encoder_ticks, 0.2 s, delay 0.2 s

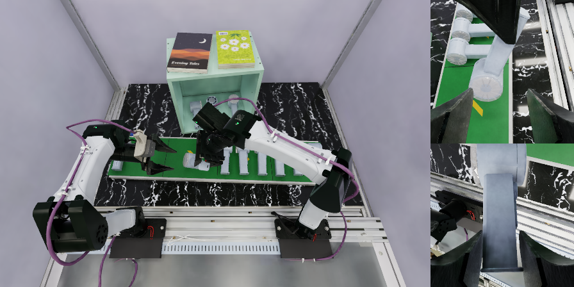R joints 56 100 97 -60 -7 57, 180 65 218, 15 44 -89, 4 -90 -44, 37. L joints 4 71 58 -87 74 110, 186 163 230, 3 -96 -27, -99 2 -16, 57. Camera -117 8 853, 51 1 -86, 1 -100 -1
2690,3188,3157,1361,1972,2696,37,2088,2852,2704,1059,2894,3297,57

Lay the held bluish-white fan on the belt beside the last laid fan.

2752,3183,3098,1454,2214,2720,0,2220,2853,2690,1094,2845,3207,58
